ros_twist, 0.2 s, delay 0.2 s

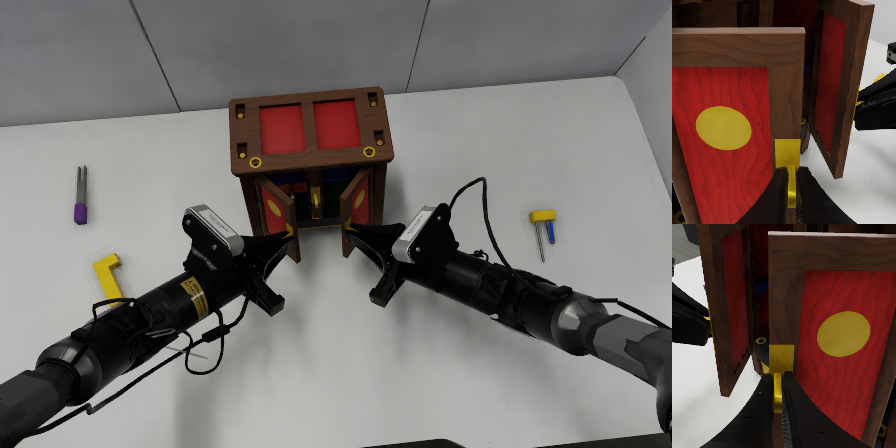R 383 -46 146, 55 78 -30, 78 -60 -14, 4. L 381 51 146, 54 -74 -39, -76 -63 14, 4. Camera 156 6 760, 37 -4 -93, -9 -100 1

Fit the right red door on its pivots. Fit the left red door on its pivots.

right_twist: {linear: {x: -0.001, y: 0.004, z: 0.016}, angular: {x: 0.00, y: -0.01, z: 0.01}}
right_gripper: {position: 0.000}
left_twist: {linear: {x: 0.008, y: 0.001, z: 0.024}, angular: {x: -0.01, y: -0.04, z: -0.02}}
left_gripper: {position: 0.000}
